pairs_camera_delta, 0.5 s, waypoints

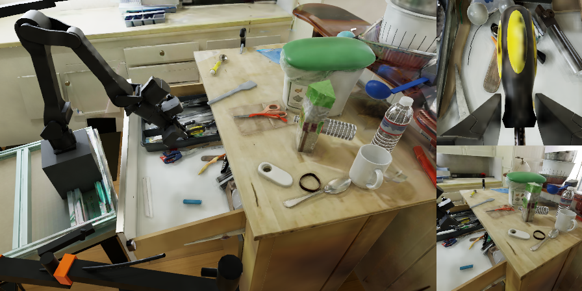R -120 -45 932, 66 41 63, 27 65 -71, 19. Camera 587, -1 -74 -68

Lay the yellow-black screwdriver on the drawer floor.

position x=+11 y=+141 z=+35 rotation rx=+0.0 ry=+0.7 rz=+0.9 grip=-14
